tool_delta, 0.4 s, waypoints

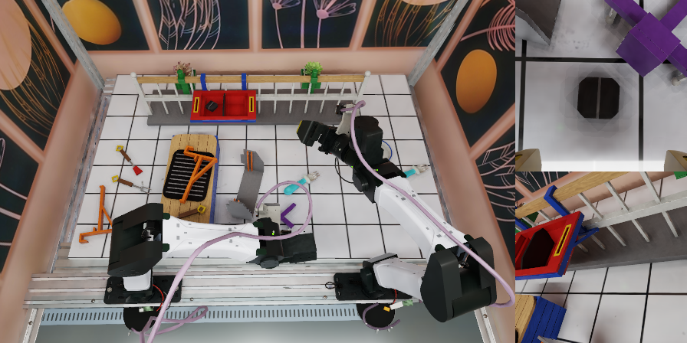R 153 722 526, -48 38 79, 81 55 23, 93. L 24 866 277, 2 88 48, 100 -2 0, 56. Camera 945, 0 88 48, 100 0 0

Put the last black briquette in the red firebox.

L506503528497502502501
